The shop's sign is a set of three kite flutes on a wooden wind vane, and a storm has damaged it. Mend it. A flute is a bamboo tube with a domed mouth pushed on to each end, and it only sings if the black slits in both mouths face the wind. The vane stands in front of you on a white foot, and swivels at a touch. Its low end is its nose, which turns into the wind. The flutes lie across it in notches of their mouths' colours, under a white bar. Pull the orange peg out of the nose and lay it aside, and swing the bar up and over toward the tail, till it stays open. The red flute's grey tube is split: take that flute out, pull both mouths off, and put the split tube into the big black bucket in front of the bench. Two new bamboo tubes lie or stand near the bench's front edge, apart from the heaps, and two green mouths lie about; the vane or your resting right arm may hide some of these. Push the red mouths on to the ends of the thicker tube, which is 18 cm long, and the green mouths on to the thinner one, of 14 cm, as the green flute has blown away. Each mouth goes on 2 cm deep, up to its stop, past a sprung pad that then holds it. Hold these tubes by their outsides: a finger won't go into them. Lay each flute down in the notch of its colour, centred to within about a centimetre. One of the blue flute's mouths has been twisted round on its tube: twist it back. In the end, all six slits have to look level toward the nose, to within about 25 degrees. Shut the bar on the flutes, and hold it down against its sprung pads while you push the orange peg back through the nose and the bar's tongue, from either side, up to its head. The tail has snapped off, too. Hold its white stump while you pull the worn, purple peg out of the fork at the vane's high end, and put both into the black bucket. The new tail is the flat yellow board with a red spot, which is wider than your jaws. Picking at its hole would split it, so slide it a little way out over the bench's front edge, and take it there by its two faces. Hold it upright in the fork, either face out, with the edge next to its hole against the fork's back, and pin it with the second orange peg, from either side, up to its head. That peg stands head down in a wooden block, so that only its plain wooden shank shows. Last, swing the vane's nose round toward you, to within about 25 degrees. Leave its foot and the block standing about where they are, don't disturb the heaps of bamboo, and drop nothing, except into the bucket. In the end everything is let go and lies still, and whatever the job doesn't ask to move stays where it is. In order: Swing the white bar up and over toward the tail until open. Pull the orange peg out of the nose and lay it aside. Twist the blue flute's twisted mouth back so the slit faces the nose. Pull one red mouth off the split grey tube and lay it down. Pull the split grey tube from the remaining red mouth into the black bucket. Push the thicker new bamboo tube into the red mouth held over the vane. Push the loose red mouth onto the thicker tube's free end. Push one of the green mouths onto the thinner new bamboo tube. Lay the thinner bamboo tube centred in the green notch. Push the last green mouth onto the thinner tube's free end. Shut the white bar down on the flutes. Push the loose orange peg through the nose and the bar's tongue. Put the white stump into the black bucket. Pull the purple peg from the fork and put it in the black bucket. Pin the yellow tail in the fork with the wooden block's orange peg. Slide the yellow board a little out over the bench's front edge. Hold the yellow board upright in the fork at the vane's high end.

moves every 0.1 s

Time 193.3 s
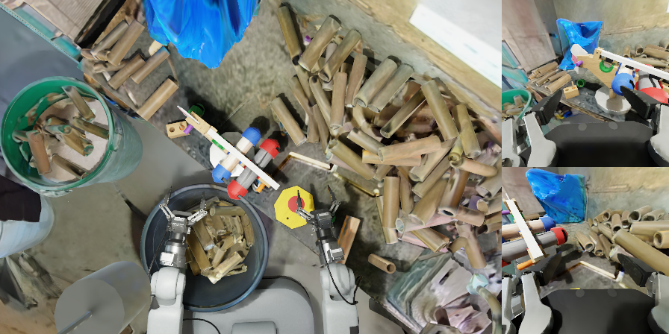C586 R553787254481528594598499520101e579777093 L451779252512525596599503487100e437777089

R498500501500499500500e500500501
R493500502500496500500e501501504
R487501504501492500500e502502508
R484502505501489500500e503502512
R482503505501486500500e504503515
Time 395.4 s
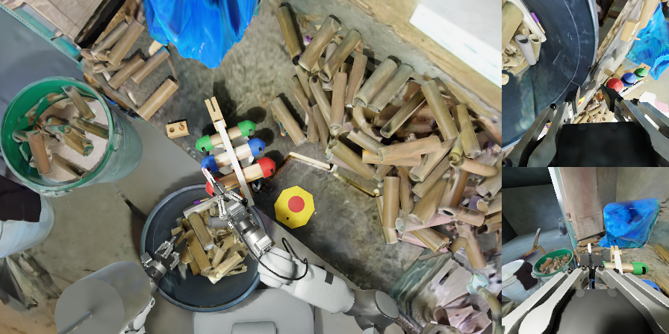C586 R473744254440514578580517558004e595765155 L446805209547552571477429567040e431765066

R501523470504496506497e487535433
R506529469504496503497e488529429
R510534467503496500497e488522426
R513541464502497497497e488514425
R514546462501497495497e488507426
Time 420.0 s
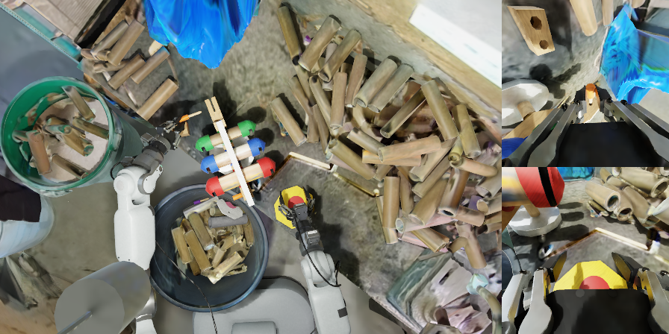C586 R539817251480557580597501523085e580779103 L445783309535555575473429565016e422758163

R506507496e499500498
R503503499
hold
hold
hold
hold
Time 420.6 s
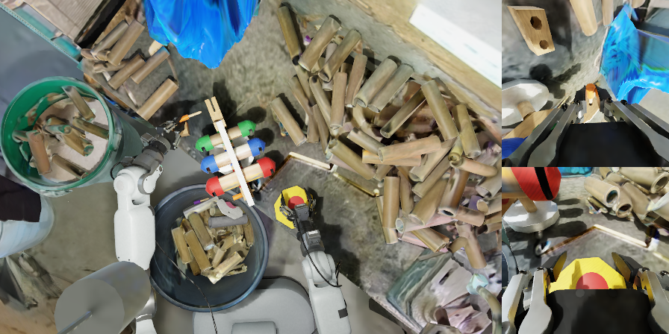C586 R541819250481558579597500523085e580779102 L445783309535555575473429565016e422758163

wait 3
R500501500
R500502501499500500500
R499505502498500500500
R499506503498501499500e517498511
R499505503e521496511
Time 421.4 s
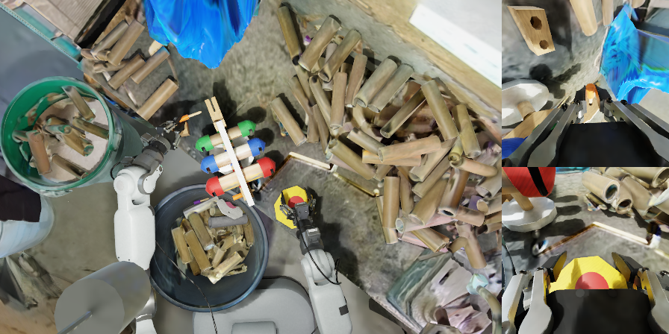C586 R541821251483560578598500521085e583779105 L445783309535555575473429565016e422758163

R497505502499499499500
R497506502498499500500
R499505503e511498510
R498505503499500500500e514497511
R499506503498500499500
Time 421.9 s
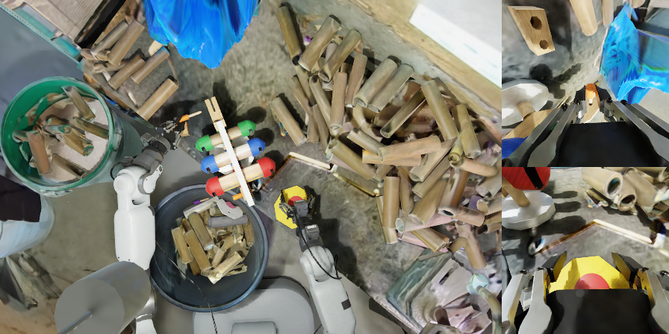C586 R541823252483562576598501522085e588778109 L445783309535555575473429565016e422758163

R497506502
R499506503
R498508502499500499500e513496509
R499506501e516495510
R499505501
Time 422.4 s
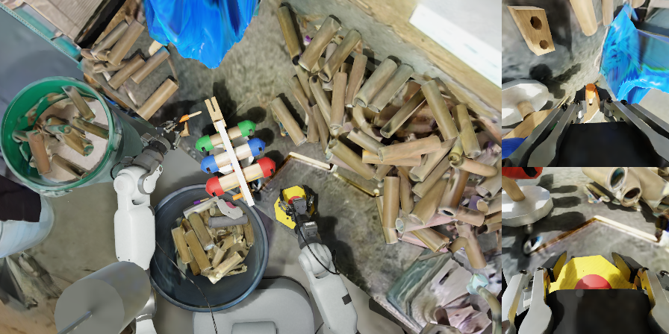C586 R540827253484564575598500521085e592777113 L445783309535555575473429565016e422758163

R499507500
R499507500
R499507500e510496506
R499507500e513495507
R500506500
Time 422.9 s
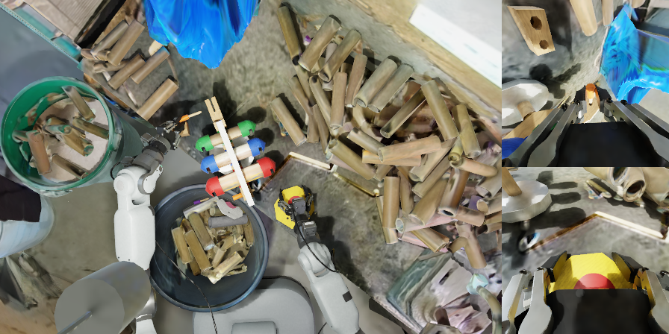C586 R540830253483564575598500521085e594776115 L445783309535555575473429565016e422758163

R499504500
R500505499
R500505498e508497504
R500500500
R500500500500500500500
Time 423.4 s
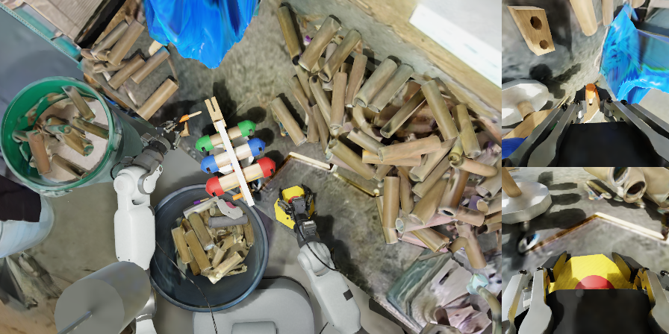C586 R540830254483563575598500521085e596775116 L445783309535555575473429565016e422758163

hold
hold
hold
hold
Re488505493
Re475510487
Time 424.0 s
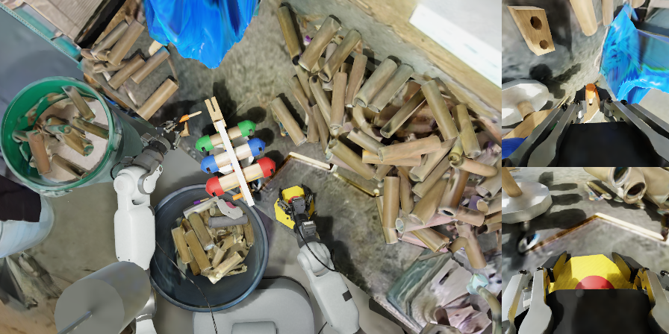C586 R540830254483563576598500522085e593776115 L445783309535555575473429565016e422758163

Re468511486
R502501500e466510486
R502501499e461510486
R502502498
R503503498
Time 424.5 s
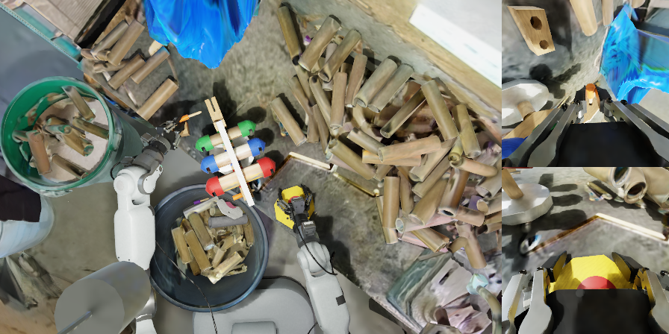C586 R539830254483563576598501521085e583779110 L445783309535555575473429565016e422758163

R503502499
R500501498
R500501498
hold
hold
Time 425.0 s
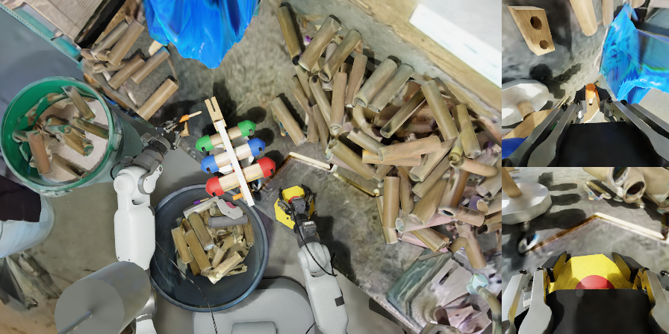C586 R540830254483563576598500521085e580780109 L445783309535555575473429565016e422758163

hold
hold
hold
hold
R499500499501500498500
R499500499503500496500
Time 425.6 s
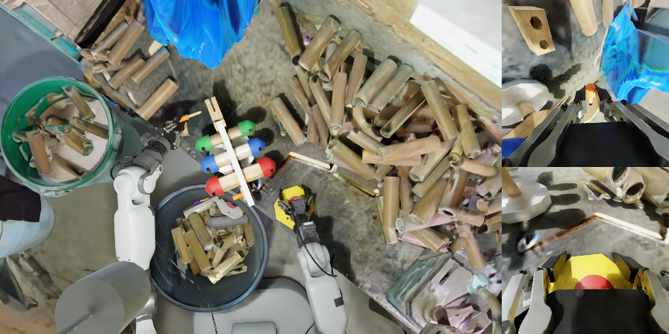C586 R540830254484563576598499521085e580780109 L445783309535555575473429565016e422758163

R497500497505499493500e514496499
R496500495506499490500e517495499
R494501490504499492500
R493503486502499495500
R496504482
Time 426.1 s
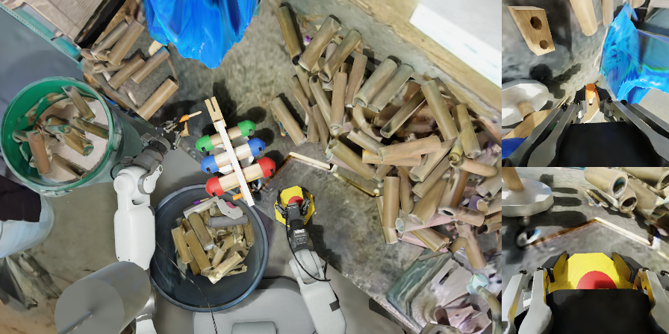C586 R539828251491557582597486520085e584778106 L445783309535555575473429565016e422758163

R497505480e514494490
R502505480499500500500e517493490
R505505481499500499500
R507505481499501499500
R508505481499502499500
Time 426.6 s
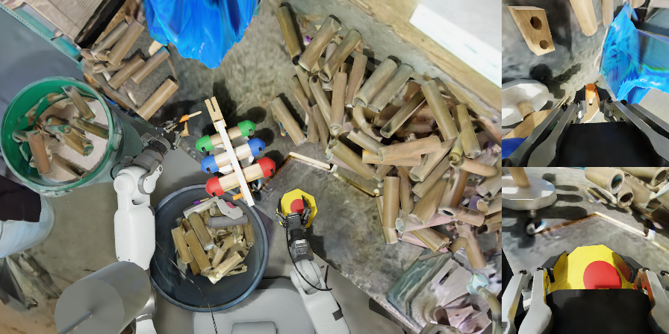C586 R540828243492557582597486519085e589776100 L445783309535555575473429565016e422758163

R509505481
R510505481499501499500e514492488
R511505481498502499500e515491489
R510505481
R508504481499501499500
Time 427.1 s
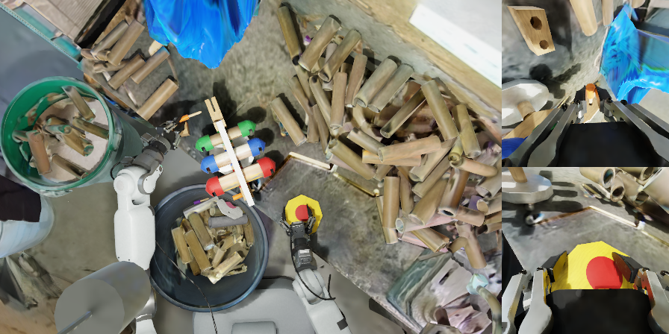C586 R545828235494557582598486517085e593772094 L445783309535555575473429565016e422758163

R510505481
R511505482499502499500
R512505482
R511505482499502499500
R512505482
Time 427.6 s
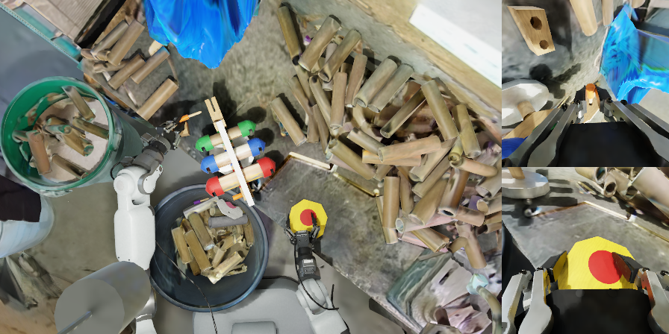C586 R549828229497557582598486514085e596769087 L445783309535555575473429565016e422758163

R512505482499502500500e510490488
R512505482
R512505482499501499500
R512505482498502499500
R513505483
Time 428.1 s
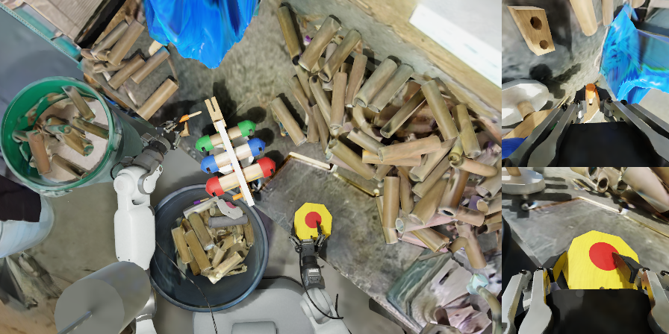C586 R554828221499557582598486511085e600764081 L445783309535555575473429565016e422758163

R512505483499502499500
R513505482
R513505482
R513505483499502499500
R513505483
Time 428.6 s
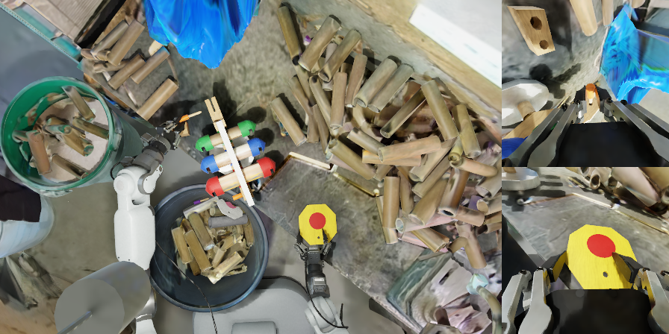C586 R560828214501557582599486508086e602759075 L445783309535555575473429565016e422758163

R510503487
R507502491
R503493497498501499500
R500484502499502500500
R504481518500507502491
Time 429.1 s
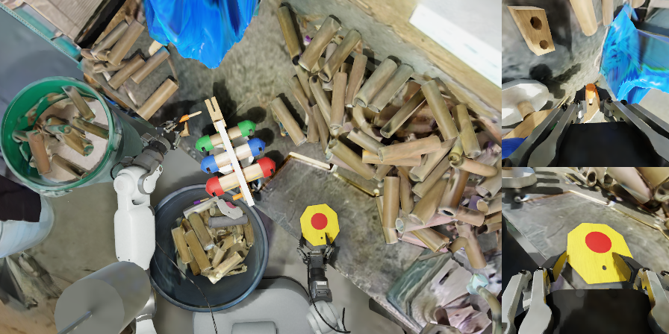C586 R562827211503559581599486507086e603757073 L445783309535555575473429565016e422758163

R510484530501513504491
R515487540502517505483
R517492543501519506488
R518494544500520506482
R518493545500520506487e470529548
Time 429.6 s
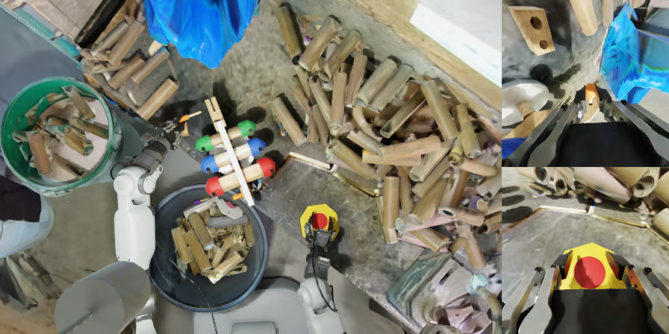C586 R569823230523562575596496474061e583773085 L445783309535555575473429565016e422758163

R515494536501516505486e487519544
R510495529501511503492
R503499514500505502500
R501498506e503501508
R503498501e507499503
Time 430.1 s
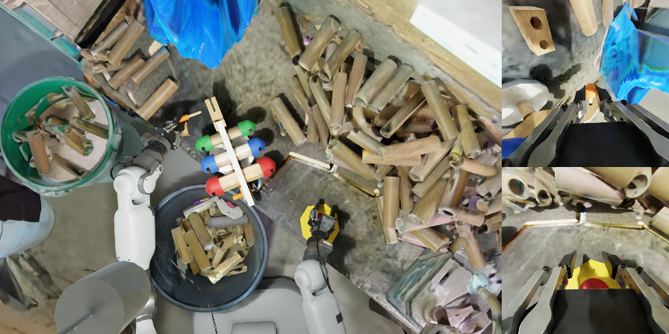C586 R573822239530564571592500461051e578778097 L445783309535555575473429565016e422758163

R501498502
R500498502
R500498502
hold
hold
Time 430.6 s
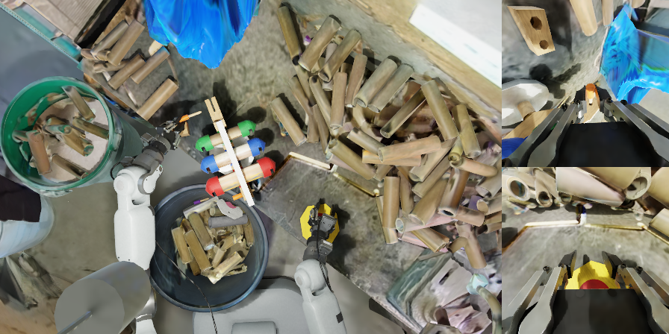C586 R573821239530563572592500461051e579778098 L445783309535555575473429565016e422758163

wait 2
R504503498499503501500
R507507497497505501500
R510512496495508503500e503502512
R513514495494510503500e507502516
R510511498497506501500
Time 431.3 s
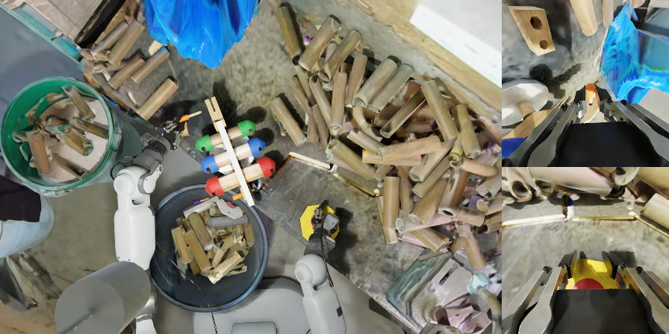C586 R578826238536569563587500451051e579779102 L445783309535555575473429565016e422758163

R502510500499502501500
R500511499e517497507
R499510499e523496508
R500507500
R498507499
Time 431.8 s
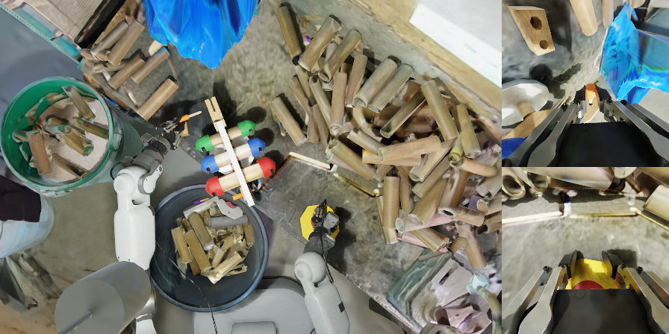C586 R579829238537568563586500449051e585778104 L445783309535555575473429565016e422758163

R496506494e512497502
R493506490e514496500
R489506486498497500500
R487506484498495501500
R486506483498494501500
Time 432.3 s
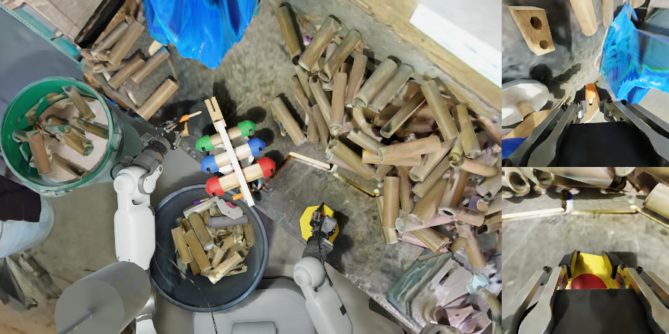C586 R576829234535568564588500452050e590776102 L445783309535555575473429565016e422758163

R485506482498493501500
R484506482498493501500e515491487
R485507481498493501500
R485507481498493501500
R485507481498493501500
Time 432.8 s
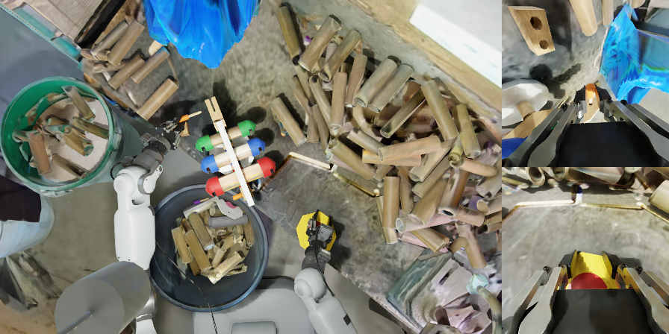C586 R571829228528568568593500462050e597772097 L445783309535555575473429565016e422758163

R484507480498493501500
R484507480498493501500
R486507482498494501500
R488507484498495501500
R491505489498497501500
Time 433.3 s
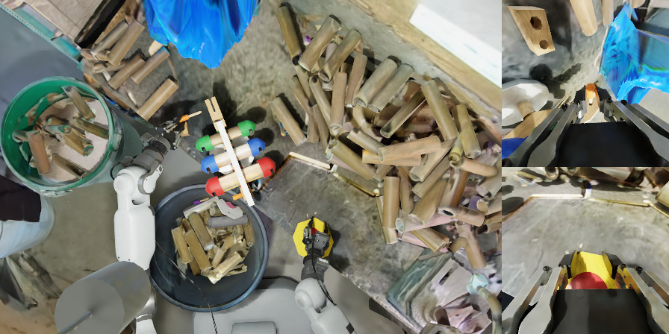C586 R567829222522568570596500470050e601768093 L445783309535555575473429565016e422758163

R494502493
R495490494500499500500
R496479494502499499500
R495473492506499498480
R493474490509499498480
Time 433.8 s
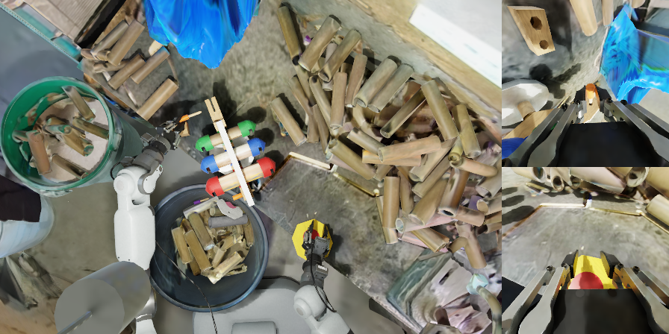C586 R565821220522563574596500472039e603766090 L445783309535555575473429565016e422758163

R493488490505499499486
R496498495
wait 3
R501499499e499500499
R504499500500501498500e498500498
R508499500501501496500e497500497
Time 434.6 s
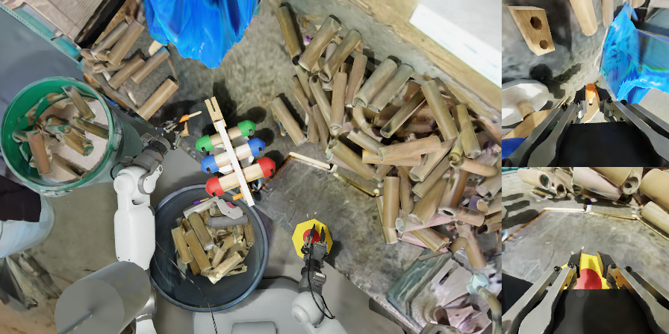C586 R565818218524560576596498472031e603765087 L445783309535555575473429565016e422758163

R512499500502500494500e497500495
R516500499503500492500e496499493
R519499498503501489500e495499492
R520499497503501488500e493500491
R521498496503500486500e493499489
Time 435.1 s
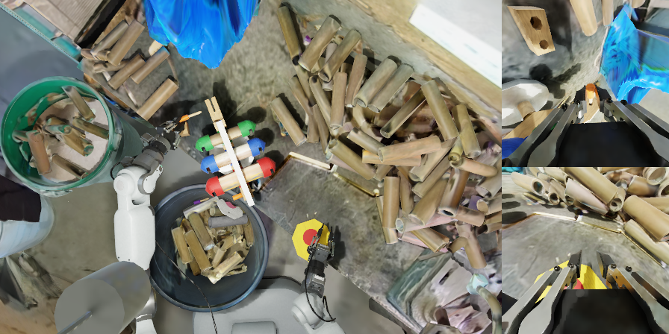C586 R574816218534549580594482471031e601764083 L445783309535555575473429565016e422758163

R522497494503500484500e493498488
R521496493503499483500e492497487
R519496491503498483500e492497485
R516495490503498482500e491496485
R513495489502497480500e490496485
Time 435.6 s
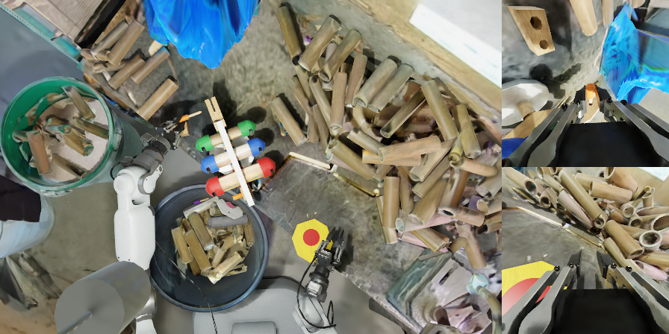C586 R583810216544528585584454472031e598763077 L445783309535555575473429565016e422758163

R508495488502496479500e490496485
R505496486501495479500e490495484
R500498485501494479500e490494484
R496499484501493479500e490494484
R490502483500492479500e490493484
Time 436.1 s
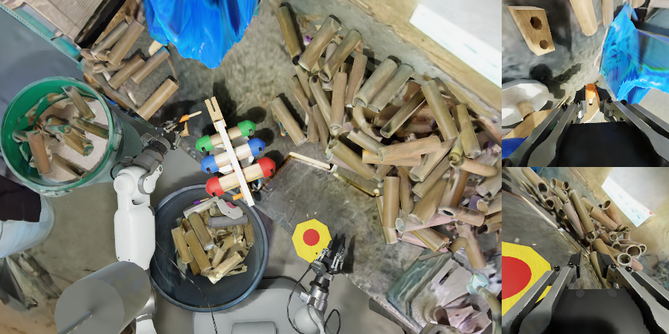C586 R582806210541508591566428477031e594760070 L445783309535555575473429565016e422758163

R486505482499492480500e489493484
R483507481498491480500e489492485
R480509480497491481500e490492485
R478512479497490482500e490492486
R476515479497490482500e490492487
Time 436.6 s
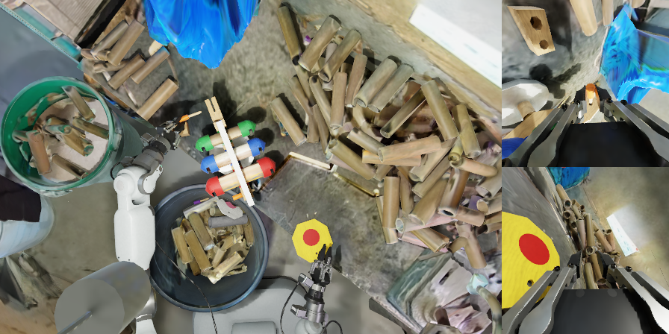C586 R570807200521495598536407487031e588756061 L445783309535555575473429565016e422758163

R476517477497490483500e491492488
R475518477496490485500e491492488
R476519477496490486500e492492489
R478519478496491488500e492493490
R480519478496492490500e493493491
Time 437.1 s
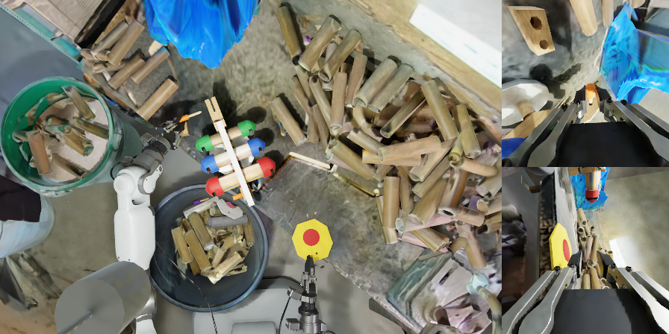C586 R556815189501496600512401496031e585752056 L445783309535555575473429565016e422758163

R482517480497493491500e494494492
R485515482497494492500e495495494
R489513485497495494500e496496495
R493510489498497496500e496497496
R497507494499498497500e497499498
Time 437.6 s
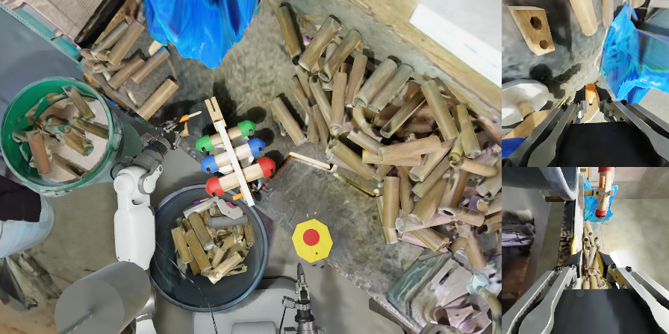C586 R549820182490499600501400499031e583750053 L445783309535555575473429565016e422758163

R500504497e499499499
R503502499
R502501499
R502501499
R502501499
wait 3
R501503501500502500500
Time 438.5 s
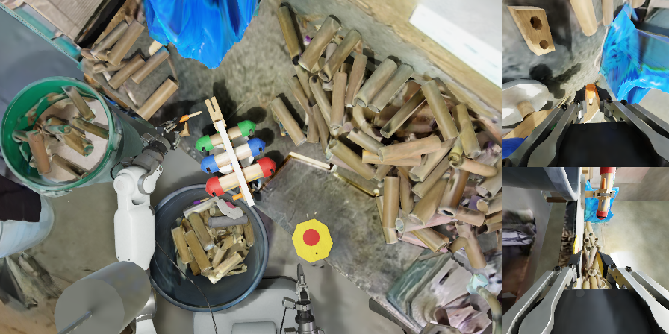C586 R549821181490500599500400500031e582750053 L445783309535555575473429565016e422758163

R501506503
R501513506500504500500e503511511
R502517508500505500500e503516516
R497516510500503501500
R500513513500503500500
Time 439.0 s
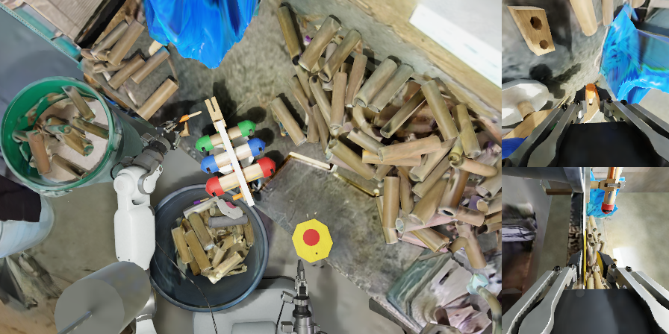C586 R550827184497500600500400500031e581755058 L445783309535555575473429565016e422758163

R501507518e507513516
R501503521e514511518
R499500521
R499499520
R500499514
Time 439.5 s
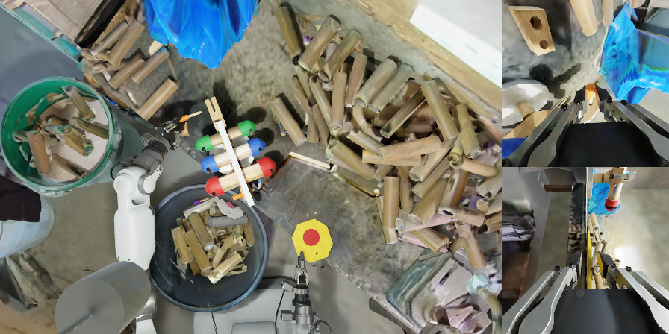C586 R551829193499500600500400500031e584760064 L445783309535555575473429565016e422758163

R500499510e511504511
R500500505e511503509
R497498503
R497499501500500501470
R498500501500500500470
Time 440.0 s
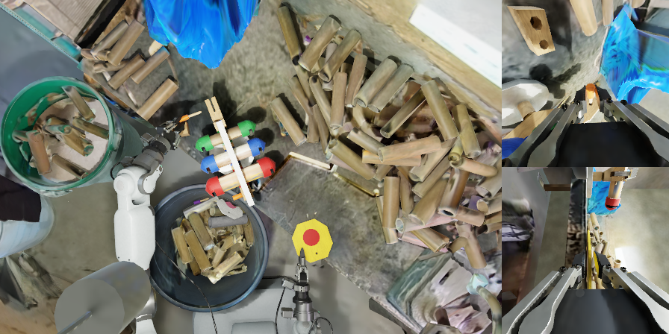C586 R552829196499500600500400500020e587761067 L445783309535555575473429565016e422758163

R498500500500500500481
R498499501
hold
hold
R499496500
R500494500
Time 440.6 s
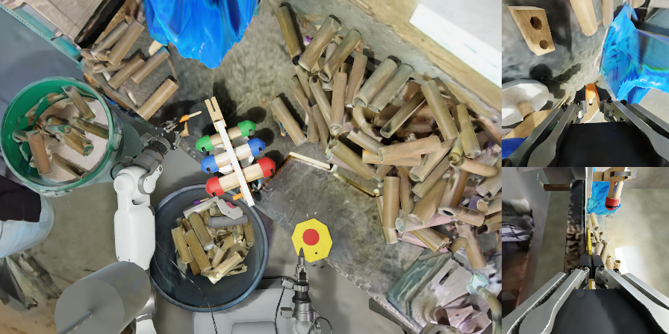C586 R551829196499500600500400500004e587761067 L445783309535555575473429565016e422758163

R499486501
R499480503
R497470508e513491496
R496464511e513491496
R494462513
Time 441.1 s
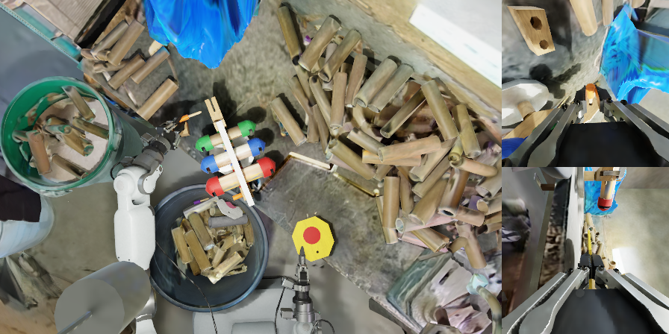C586 R550817199499501600500400501004e591758065 L445783309535555575473429565016e422758163

R494463514
R496471511
R497479507e495497493
R498491502e493498494
R502497501
